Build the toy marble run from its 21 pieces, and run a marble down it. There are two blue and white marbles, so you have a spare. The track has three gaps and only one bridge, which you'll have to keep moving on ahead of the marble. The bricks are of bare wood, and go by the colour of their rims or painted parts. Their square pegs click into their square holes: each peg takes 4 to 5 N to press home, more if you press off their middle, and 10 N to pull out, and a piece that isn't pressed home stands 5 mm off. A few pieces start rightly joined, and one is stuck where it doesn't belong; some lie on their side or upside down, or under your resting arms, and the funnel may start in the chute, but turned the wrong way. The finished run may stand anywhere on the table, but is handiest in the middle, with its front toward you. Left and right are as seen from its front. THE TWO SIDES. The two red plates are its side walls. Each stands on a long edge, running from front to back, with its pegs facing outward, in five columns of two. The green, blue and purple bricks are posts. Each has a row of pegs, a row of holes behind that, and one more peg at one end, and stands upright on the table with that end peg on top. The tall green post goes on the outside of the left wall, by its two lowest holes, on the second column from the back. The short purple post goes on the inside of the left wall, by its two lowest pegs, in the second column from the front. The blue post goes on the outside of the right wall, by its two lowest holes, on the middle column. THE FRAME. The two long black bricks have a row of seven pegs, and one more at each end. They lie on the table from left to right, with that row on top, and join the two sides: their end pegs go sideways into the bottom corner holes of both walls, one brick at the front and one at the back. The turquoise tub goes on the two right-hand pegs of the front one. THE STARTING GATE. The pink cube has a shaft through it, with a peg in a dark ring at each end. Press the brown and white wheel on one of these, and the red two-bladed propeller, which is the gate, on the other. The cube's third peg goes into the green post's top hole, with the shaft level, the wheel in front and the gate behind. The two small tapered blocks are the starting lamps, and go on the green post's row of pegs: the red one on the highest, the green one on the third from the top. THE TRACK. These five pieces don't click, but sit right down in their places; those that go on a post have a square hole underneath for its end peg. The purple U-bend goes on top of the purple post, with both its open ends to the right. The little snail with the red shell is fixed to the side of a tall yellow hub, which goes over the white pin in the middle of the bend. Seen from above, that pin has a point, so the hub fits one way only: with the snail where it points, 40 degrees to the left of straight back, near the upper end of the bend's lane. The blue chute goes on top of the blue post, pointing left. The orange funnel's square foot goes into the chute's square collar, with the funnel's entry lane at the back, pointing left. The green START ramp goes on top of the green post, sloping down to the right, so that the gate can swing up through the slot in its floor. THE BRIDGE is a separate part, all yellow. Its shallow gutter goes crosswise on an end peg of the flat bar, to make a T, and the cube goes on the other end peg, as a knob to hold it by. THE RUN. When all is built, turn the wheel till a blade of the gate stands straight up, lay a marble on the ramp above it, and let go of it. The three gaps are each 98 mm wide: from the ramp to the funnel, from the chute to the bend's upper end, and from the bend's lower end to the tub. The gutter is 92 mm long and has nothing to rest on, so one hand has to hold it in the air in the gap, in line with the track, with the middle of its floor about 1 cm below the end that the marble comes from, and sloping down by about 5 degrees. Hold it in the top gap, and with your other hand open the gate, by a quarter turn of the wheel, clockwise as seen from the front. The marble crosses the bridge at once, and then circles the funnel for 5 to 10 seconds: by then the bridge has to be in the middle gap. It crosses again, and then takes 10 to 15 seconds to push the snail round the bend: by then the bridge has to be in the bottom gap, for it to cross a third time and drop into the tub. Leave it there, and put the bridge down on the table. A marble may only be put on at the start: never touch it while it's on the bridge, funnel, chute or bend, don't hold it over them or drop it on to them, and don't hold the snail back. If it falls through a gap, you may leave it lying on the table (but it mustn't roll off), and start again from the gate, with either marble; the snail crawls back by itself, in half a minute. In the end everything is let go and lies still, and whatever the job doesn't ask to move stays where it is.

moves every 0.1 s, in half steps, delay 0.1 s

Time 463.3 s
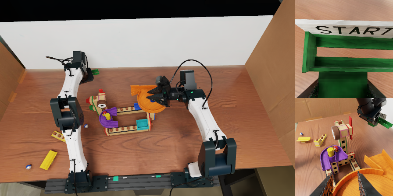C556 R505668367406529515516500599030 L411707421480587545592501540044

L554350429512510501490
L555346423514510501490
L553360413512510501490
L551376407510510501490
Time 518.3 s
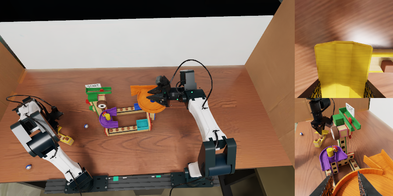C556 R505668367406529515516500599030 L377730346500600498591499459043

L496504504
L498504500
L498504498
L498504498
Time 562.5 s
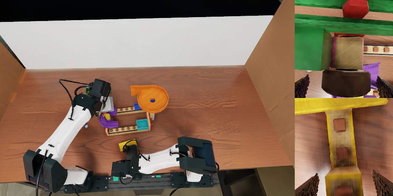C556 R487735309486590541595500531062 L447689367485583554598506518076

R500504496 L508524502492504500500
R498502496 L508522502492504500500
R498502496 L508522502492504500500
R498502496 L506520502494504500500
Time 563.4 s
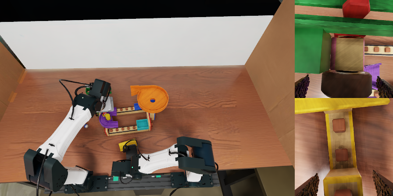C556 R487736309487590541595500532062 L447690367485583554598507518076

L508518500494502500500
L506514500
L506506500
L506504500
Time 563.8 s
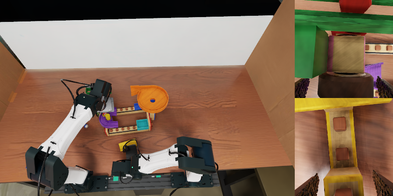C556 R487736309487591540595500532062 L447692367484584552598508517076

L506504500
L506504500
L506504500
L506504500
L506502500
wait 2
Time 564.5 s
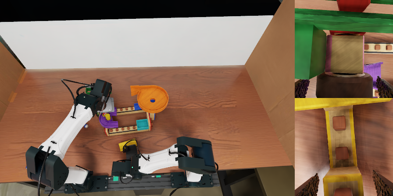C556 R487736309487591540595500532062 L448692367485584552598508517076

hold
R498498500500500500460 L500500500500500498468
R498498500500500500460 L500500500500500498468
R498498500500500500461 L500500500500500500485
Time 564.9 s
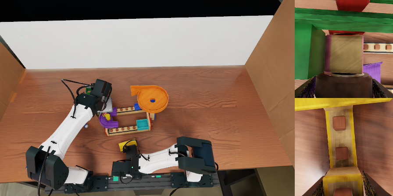C556 R487736309487591540595500532036 L448692367485584552598507517055

R500498500500500500470 L500500500500500500493
R500498500500500500470 L500500500500500500494
R498498500500500500470 L500500500500500500494
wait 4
L500500500503500490490
L502500500503500482490
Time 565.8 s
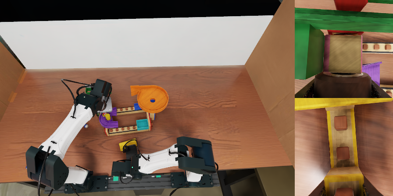C556 R487736309487591540595500532031 L448692367485584552598507516051

L502500498503502476504
L504500498504502472500
L502500498503502480500
L502500498501502488500
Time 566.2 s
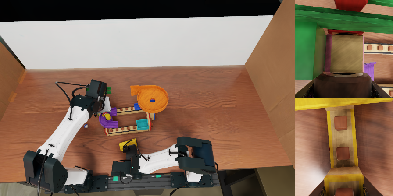C556 R487736309487591540595500532031 L448692367495584553599496517051

L502500498500502494500
hold
hold
hold
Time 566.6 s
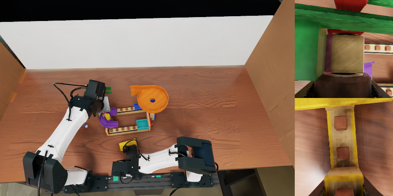C556 R487736309487591540595500532031 L448692367497584554598493516051

hold
hold
hold
hold
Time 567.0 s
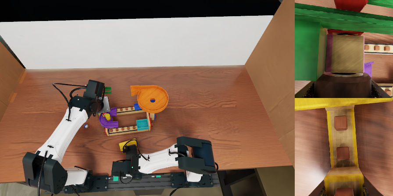C556 R487736309487591540595500532031 L448692367498584554598492516051

hold
hold
L500502498500500500520
L500502498500500500519
L500492496500498500511
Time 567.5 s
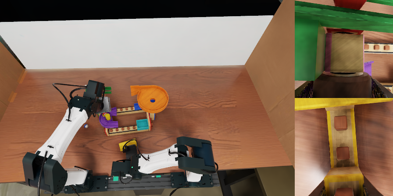C556 R487736309487591540595500532031 L448693367499585553598492516064

L498478494
L499466488
L501452486
L497434478508494498500
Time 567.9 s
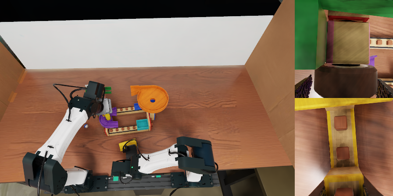C556 R487736309487591540595500532031 L448694364498587550599493516070

L494422470508492496500
L482424457503480490500
L471430452497470486500
L462448462493460482500
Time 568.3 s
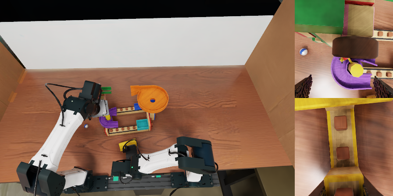C556 R487736309487591540595500532031 L446687357497589546598493519070

L453464473491456479500
L453480481489454479500
L455490485487456479500
L459498490485456479486
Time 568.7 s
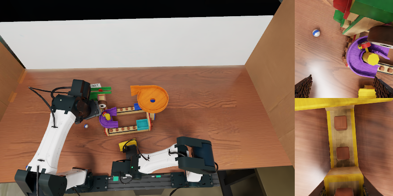C556 R487736309487591540595500532031 L438685350496593537590488541070

L458502492483458479486
L458506494483458479493
L458506494483458479500
L458510496483458481500
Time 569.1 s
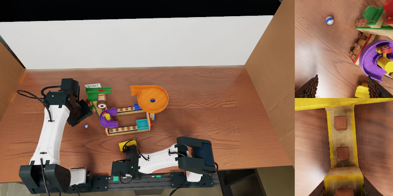C556 R487736309487591540595500532031 L430688347499597524577485561056

L458512498483458481500
L460518504483458483500
L459522508483458483500
L459530518483458483500
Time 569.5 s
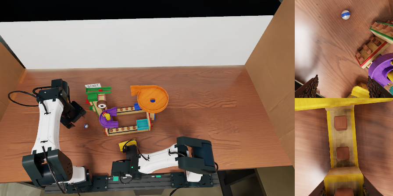C556 R487736309487591540595500532031 L422694345506599513561487578056

L456536526481456483500
L458544532481458483500
L458550540483458485500
L470532534490468491500
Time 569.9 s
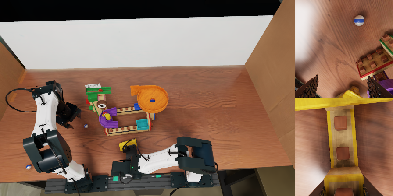C556 R487736309487591540595500532031 L416703348515599501542493590056

L474536539492472494500
L476542543492472494500
L474548543490472493500
L482554537492478496500
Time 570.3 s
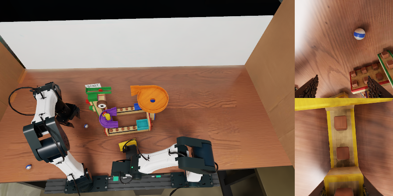C556 R487736309487591540595500532031 L412712352521598497530497595056

L490548537496482498500
L496544530496486500500
L503542520494488498500
L507540512494490500500
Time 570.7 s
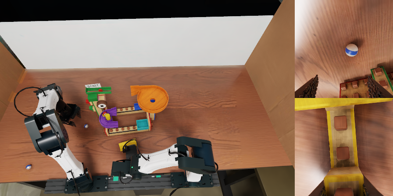C556 R487736309487591540595500532031 L410720358522597498523497597056

L510536509492492500500
L512530505492494500500
L512524505494496500500
L512522505494496500500
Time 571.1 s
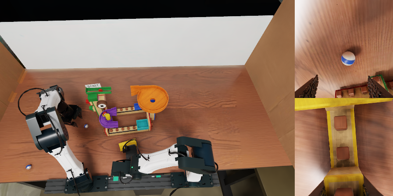C556 R487736309487591540595500532031 L410725359523597498520497598056

L512520507494496500500
L514522505494496500500
L514524505494498500500
L512520503494498500500
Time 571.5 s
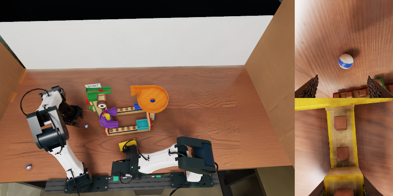C556 R487736309487591540595500532031 L411727360523597498520497598056

L510514503494498500500
L508510500494498500500
L506508502494498502500
L506508502494498502500
L506508502494498502500
L504506502
L504506502
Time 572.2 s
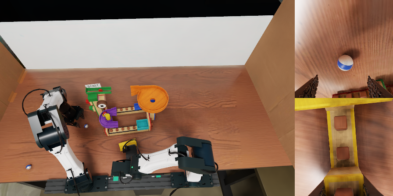C556 R487736309487591540595500532031 L412729360524597497520498598056

L502504502
hold
hold
L504508502
L506516502
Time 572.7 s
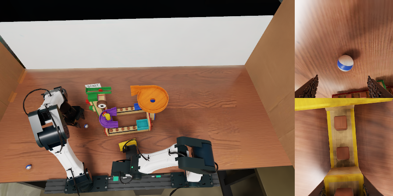C556 R487736309487591540595500532031 L412729360524597496519499598056

L508528500
L510538495
L508530492
L508526492
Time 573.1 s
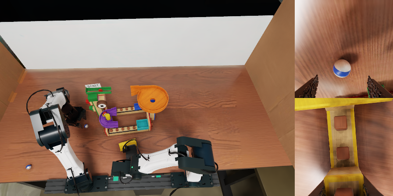C556 R487736309487591540595500532031 L414733361524597497519498598056

L506524496
L506526496
L506522494
L506520494
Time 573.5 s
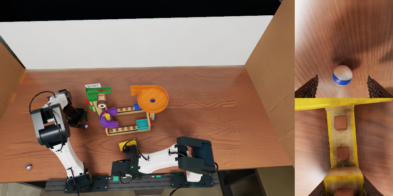C556 R487736309487591540595500532031 L415736361524597497519499598056

L506520496
L506520496
L504516494
L504514494
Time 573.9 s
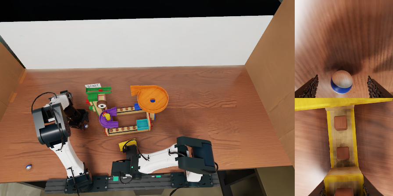C556 R487736309487591540595500532031 L416738361524597497519499598056

L502510496
L502508496
L502506498
L502506498
L502506498
L500506498
L500506498
L500504498
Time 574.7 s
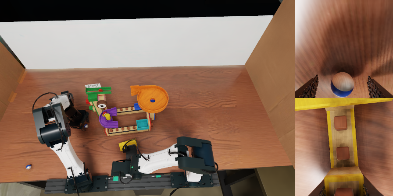C556 R487736309487591540595500532031 L416739361524597496519499598056

L500504498
L500504498
L498504498
L498504498
L498504498
L498504498
L500504498
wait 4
L500502498500500500460
L498500498500500500460
L498500500500500500482
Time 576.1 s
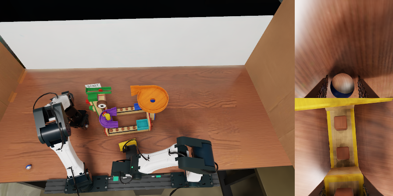C556 R487736309487591540595500532031 L416740360524597496519500598029

L498498500500500500494
L498498500500500500494
L498500500500500500494
L498498500500500500504
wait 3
L496490502
L494480502
L490468505
L485454509
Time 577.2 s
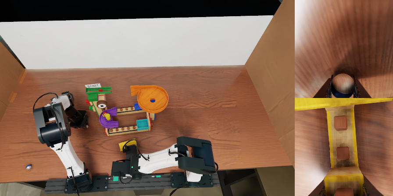C556 R487736309487591540595500532031 L417740359525597494519501598023

L477432517510504505500
L471414514514508505500
L463400510521520513500
L459392508529532520500
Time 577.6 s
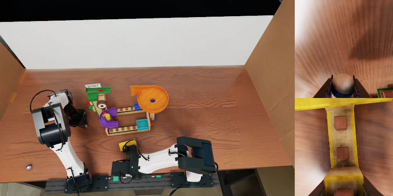C556 R487736309487591540595500532031 L416733358526596491520504598023

L462396502531542524500
L464404498531548524500
L466410498529550524500
L470410500529550526500
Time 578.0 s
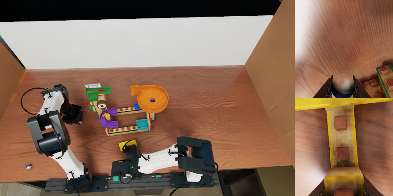C556 R487736309487591540595500532031 L413721357517599499538495592023

L476406505529550526500
L482402507529550526500
L485400511528552528500
L489402513528552528500
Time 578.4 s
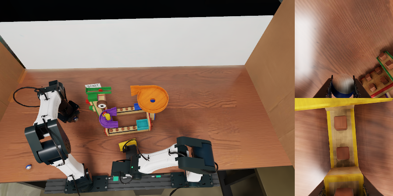C556 R487736309487591540595500532031 L411710357508599507559490580023

L497404514528554528500
L501404514529552526500
L503402514527552526500
L505400516527552526500
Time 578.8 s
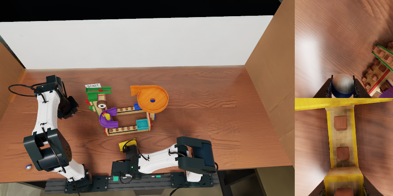C556 R487736309487591540595500532031 L411699358501598517577488563023

L509394519528552528500
L515390521528552528500
L530380534528552528500
L542374544529550526500
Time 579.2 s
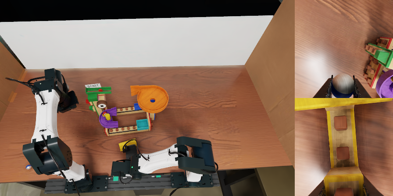C556 R487736309487591540595500532031 L414686362496596529591491541023

L551392549523540521500
L553422551515530517500
L549448547509520515500
L552466539507512510500
